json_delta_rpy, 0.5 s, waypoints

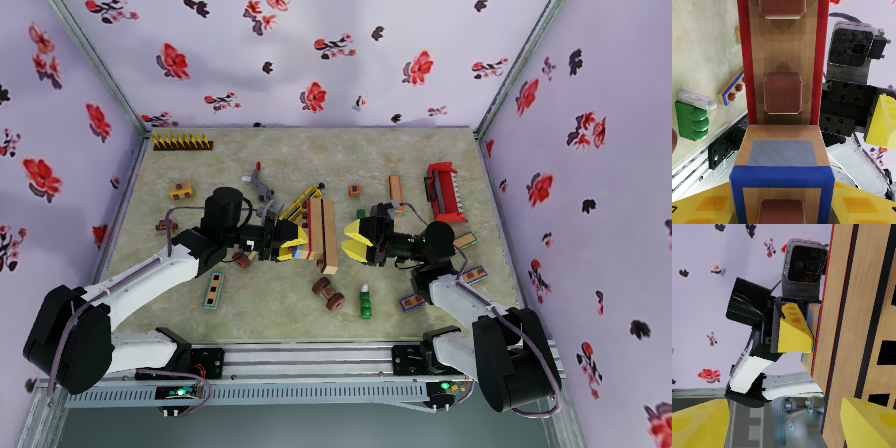R 217 -93 234, 14 99 6, -5 7 -100, 57. L 220 11 202, -1 -96 -27, 16 -27 95, 31. Camera -121 -44 912, 48 -3 -88, -2 -100 2

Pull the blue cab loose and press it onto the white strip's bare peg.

{"right": {"position": {"x": -15.8, "y": 2.3, "z": -3.7}, "rotation": {"roll": 0.5, "pitch": -2.2, "yaw": 3.1}}, "left": {"position": {"x": -16.9, "y": 4.8, "z": 21.5}, "rotation": {"roll": -10.0, "pitch": -7.9, "yaw": -4.8}, "grip": 0.00}}
